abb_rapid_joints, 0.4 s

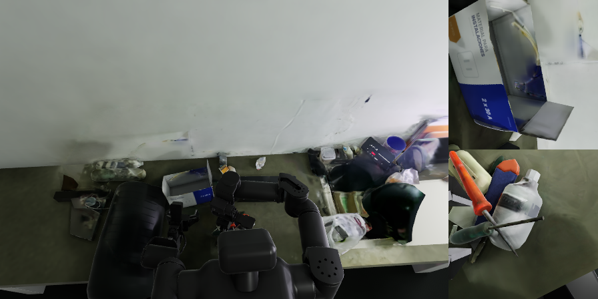R joints -76 -8 89 -88 10 -72 96, 281 38 129, -4 -8 -100, -88 47 0, 49. L joints 20 12 11 -161 23 80 4, 363 231 153, 82 -11 -57, -14 -99 -1, 107. Camera -102 43 1290, 57 -1 -82, -5 -100 -2
T_ROB_R: MoveAbsJ [-76.2,-7.6,89.0,-87.5,9.8,-71.9,96.3], vmax, fine, tool0;
T_ROB_R: g_MoveTo 48.9;
T_ROB_L: MoveAbsJ [20.3,12.2,11.2,-160.6,23.2,80.0,4.0], vmax, fine, tool0;
T_ROB_L: g_MoveTo 106.6;

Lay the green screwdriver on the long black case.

T_ROB_R: MoveAbsJ [-73.8,0.1,85.5,-79.3,19.8,-88.0,90.5], vmax, fine, tool0;
T_ROB_R: g_MoveTo 46.3;
